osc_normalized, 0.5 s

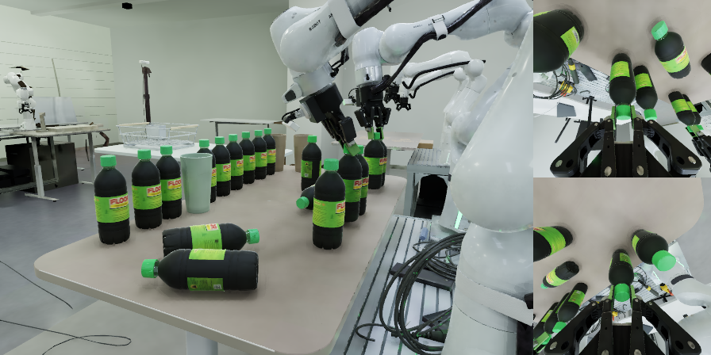R 293 -286 193, -18 10 -98, -65 -76 4, 32. L 293 77 192, -41 -31 -86, 61 -79 0, 31. Camera 98 962 315, 42 -88 -22, -90 -43 1

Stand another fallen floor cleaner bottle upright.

[-0.006, -0.002, -0.066, -0.001, 0.009, -0.067, 1.00, -0.001, -0.002, -0.063, -0.007, 0.008, 0.023, 1.00]
